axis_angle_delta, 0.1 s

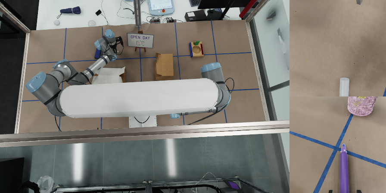R 146 -301 40, 19 -52 -83, -94 -34 0, 40. L 678 247 37, 0 1 -100, -95 -30 0, 40. Camera -189 -24 1645, 22 0 -98, -6 -100 -1

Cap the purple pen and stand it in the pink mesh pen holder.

right position: 0.3 -1.0 -2.1; rotation: -0.74 0.06 -0.67 0.3; gripper: 4.0
left position: 0.0 -0.9 -2.5; rotation: -0.82 0.56 0.12 0.1; gripper: 4.0
